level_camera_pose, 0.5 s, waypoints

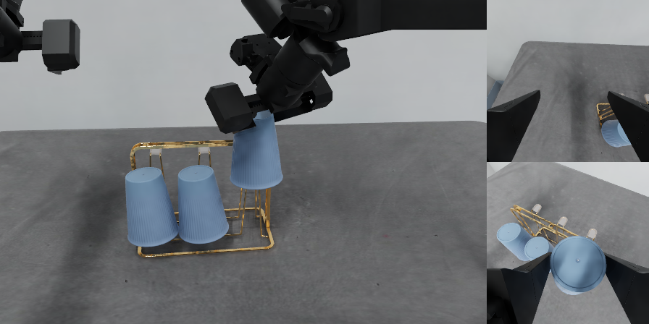R 14 264 651, -37 75 55, 83 -1 57, 58. L -312 182 653, -6 64 77, 100 -1 9, 86. Camera 491, 0 45 89, 100 0 0
R504566413463575555583499557058 L422546413494564577600499509086

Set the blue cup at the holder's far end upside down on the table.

R501565393452572550573501569049 L424547412496564576600499506086
